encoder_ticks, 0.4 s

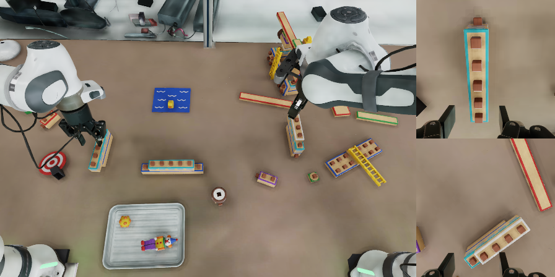R joints 42 4 -16 -127 1 130 -29, 476 -283 208, 1 -1 -100, 83 -56 2, 55. L joints 20 5 -37 -140 -2 128 -13, 386 396 123, -28 0 -96, -4 -100 2, 54. Camera 11 -1 904, 45 0 -89, 2 -100 1
2527,2089,1871,603,2060,3532,1718,55,2271,2100,1623,451,2028,3510,1895,54

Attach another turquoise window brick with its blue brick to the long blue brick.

2495,2040,1848,571,2056,3511,1696,56,2265,2091,1625,434,2037,3527,1884,54
